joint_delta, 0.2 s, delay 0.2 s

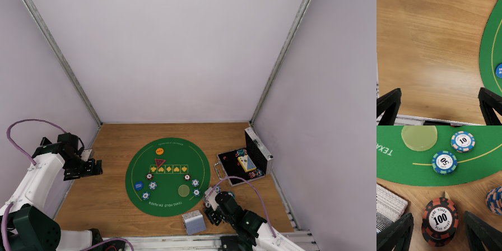R joints 42 35 9 -23 0 -1, 154 -166 36, 48 43 -76, 68 -74 1, 57. L joints 17 83 73 -70 1 7, 267 384 159, 16 3 -99, 17 -99 0, 88. Camera -64 -50 817, 69 -3 -72, -3 -100 1

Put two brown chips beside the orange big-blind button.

R495507492529501507501 L500500500500500500501
